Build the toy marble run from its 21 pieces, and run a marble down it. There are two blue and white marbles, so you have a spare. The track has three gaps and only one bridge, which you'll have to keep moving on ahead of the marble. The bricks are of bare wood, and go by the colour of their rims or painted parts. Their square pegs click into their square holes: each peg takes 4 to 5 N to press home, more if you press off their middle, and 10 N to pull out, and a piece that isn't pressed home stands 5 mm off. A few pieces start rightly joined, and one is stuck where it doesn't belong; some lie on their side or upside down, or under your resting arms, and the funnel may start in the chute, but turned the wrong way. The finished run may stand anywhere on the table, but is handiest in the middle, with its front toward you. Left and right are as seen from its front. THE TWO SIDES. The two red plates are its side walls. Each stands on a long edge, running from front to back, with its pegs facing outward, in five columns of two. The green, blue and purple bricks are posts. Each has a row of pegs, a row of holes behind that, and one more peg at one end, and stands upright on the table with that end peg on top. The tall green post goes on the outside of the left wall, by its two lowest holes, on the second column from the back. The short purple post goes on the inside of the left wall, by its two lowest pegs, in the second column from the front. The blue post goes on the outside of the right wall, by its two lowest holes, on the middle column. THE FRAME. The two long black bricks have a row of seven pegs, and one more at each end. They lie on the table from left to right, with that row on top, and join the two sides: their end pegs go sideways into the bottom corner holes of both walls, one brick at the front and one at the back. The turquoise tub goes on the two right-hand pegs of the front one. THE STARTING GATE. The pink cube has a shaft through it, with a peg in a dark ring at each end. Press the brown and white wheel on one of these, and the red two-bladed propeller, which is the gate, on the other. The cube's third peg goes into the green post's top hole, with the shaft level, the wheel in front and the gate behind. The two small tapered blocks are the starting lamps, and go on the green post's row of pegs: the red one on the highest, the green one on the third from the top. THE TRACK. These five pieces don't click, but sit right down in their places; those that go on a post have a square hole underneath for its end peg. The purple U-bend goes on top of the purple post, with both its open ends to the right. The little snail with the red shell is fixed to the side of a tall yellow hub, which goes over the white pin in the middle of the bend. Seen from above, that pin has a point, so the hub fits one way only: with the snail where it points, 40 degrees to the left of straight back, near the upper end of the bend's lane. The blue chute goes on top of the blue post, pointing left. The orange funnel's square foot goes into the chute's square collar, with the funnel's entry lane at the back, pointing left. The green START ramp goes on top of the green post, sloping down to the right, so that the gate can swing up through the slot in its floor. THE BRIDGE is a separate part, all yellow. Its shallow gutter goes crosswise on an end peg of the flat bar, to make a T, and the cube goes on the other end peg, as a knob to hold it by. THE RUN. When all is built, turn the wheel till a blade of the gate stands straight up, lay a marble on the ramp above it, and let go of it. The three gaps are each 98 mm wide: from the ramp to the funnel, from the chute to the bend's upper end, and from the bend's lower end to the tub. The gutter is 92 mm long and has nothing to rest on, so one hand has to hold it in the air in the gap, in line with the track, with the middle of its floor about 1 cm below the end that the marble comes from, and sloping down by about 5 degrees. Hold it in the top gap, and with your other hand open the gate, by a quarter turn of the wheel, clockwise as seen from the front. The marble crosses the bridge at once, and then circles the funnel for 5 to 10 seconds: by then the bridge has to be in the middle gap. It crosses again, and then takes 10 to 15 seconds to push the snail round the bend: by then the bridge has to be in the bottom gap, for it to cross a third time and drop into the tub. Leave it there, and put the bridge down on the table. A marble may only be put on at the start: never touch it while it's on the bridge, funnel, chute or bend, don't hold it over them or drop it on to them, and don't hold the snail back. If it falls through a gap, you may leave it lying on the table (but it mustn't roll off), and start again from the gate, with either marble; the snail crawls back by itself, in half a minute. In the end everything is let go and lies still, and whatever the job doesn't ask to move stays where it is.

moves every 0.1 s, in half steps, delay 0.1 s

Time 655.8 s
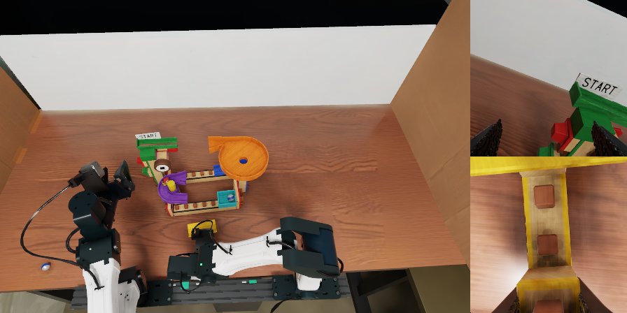C556 R483731309489591539598503521031 L420671356491512599593466512064

R522534497
R524534497
R524528497500500494490
R524522497500500494490
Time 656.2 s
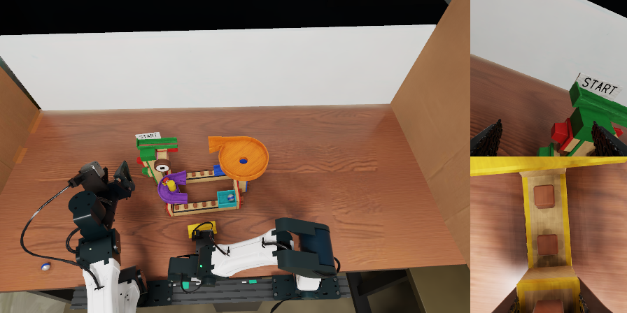C556 R483734309489591540598503521031 L420671356491512599593466512064

R522518497
R522518497
R522518497
R516514497
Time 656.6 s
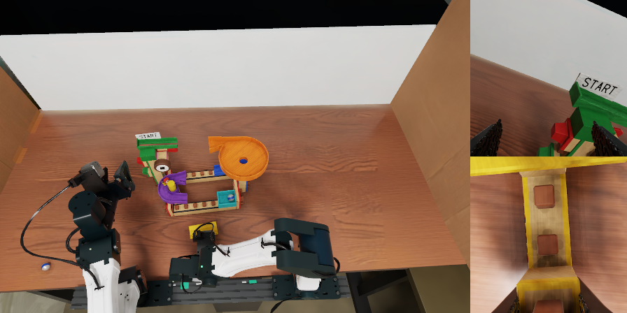C556 R484735309489591540598502521031 L420671356491512599593466512064

R512510497
R512510497
R512510497
R512510497
R512510497
R510508499
